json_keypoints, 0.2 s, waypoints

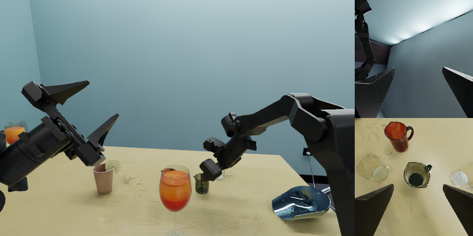R 454 -114 80, 34 47 -82, 81 -58 0, 85. L 184 135 368, 49 -67 57, 13 70 71, 86. Camera -176 -57 413, 97 10 -20, 10 -100 0
{"right": {"points": [413.3, -170.2, 178.0, 410.8, -83.3, 79.9, 496.6, -144.6, 80.1]}, "left": {"points": [125.8, 215.2, 299.7, 190.9, 172.2, 405.1, 177.3, 98.5, 330.4]}}

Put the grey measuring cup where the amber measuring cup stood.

{"right": {"points": [413.2, -170.2, 177.7, 410.5, -83.3, 79.5, 496.6, -144.8, 79.8]}, "left": {"points": [125.7, 215.3, 299.8, 191.0, 172.2, 405.2, 177.1, 98.5, 330.2]}}
